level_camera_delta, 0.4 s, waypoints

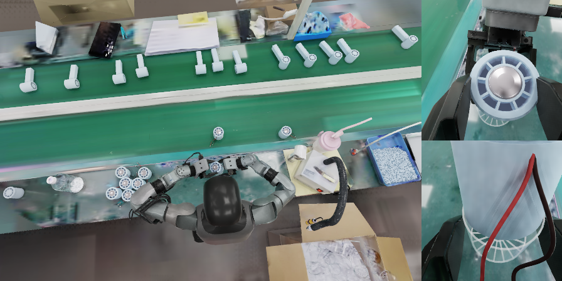R 38 1058 186, -85 50 -16, -18 0 98, 55. L 17 986 181, 89 41 21, 24 -4 -97, 47. Camera 1111, 0 95 30, 100 0 0

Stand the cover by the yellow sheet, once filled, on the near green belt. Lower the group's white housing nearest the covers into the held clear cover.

R500500500500500500488 L510520503493499525486
